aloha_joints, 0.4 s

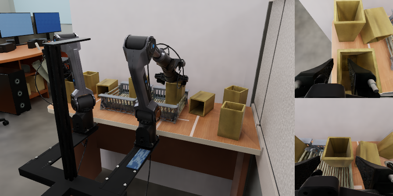R joints -6 69 -36 22 13 -25, 331 -171 160, 76 0 -65, 1 -100 1, 99. L joints 63 105 -78 -29 60 80, 263 456 119, 47 -5 -88, -7 -100 1, 39. Camera -770 -462 515, 87 35 -36, 37 -93 0
[1.108, 1.828, -1.356, -0.502, 1.046, 1.389, 0.39, -0.111, 1.207, -0.626, 0.379, 0.226, -0.434, 1.00]

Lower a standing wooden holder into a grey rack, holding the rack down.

[1.106, 1.836, -1.324, -0.511, 0.996, 1.406, 0.24, -0.086, 0.997, -0.640, 0.203, 0.513, -0.229, 1.00]
